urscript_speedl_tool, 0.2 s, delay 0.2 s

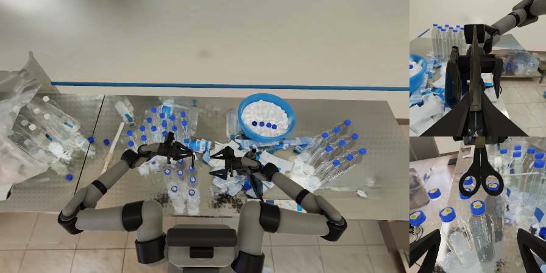R 51 991 441, -97 25 4, 7 13 99, 81. L -44 913 460, 99 6 -11, -10 -9 -99, 11. Camera 1229, 1 86 51, 100 -2 0

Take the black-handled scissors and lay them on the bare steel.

speedl(in_tool([0.017, -0.009, -0.056, 0.00, 0.00, 0.00]), a=5) # right
rq_move(24) # right
speedl(in_tool([-0.033, 0.016, -0.136, -0.10, -0.67, 0.23]), a=5) # left
rq_move(253) # left
